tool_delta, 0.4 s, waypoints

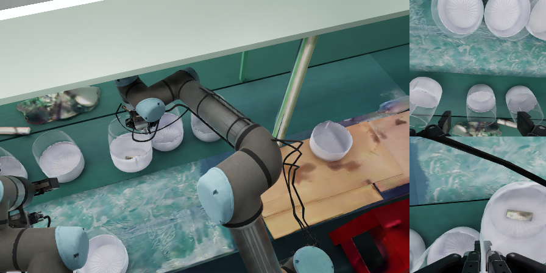R -217 1039 741, 8 100 4, -97 9 -23, 7. L -448 807 378, -17 88 44, -94 0 -35, 88. Camera 1239, 0 82 57, 100 0 0

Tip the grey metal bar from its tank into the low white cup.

R646399475488546526493
